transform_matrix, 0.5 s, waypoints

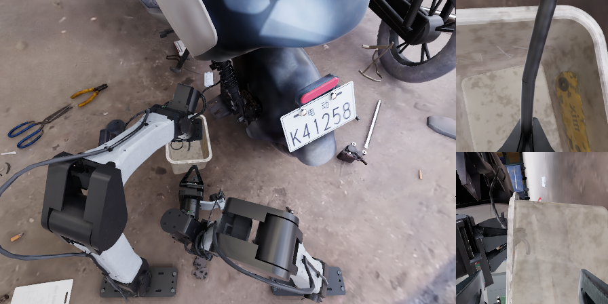R 283 92 89, 100 -5 -6, -5 11 -99, 69. L 430 118 106, 49 1 -87, 4 -100 1, 5. Camera 1 -1 710, 51 -1 -86, -1 -100 1
right matrix: -0.055 -0.053 0.997 0.283 -0.992 0.112 -0.048 0.092 -0.109 -0.992 -0.059 0.089; gripper: 0.069
left matrix: 0.873 0.036 0.487 0.430 0.035 -0.999 0.012 0.118 0.487 0.006 -0.873 0.106; gripper: 0.005

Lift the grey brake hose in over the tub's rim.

right matrix: -0.045 -0.026 0.999 0.256 -0.982 0.187 -0.039 0.036 -0.185 -0.982 -0.034 0.143; gripper: 0.079
left matrix: 0.872 0.043 0.488 0.432 0.036 -0.999 0.023 0.117 0.488 -0.003 -0.873 0.080; gripper: 0.000
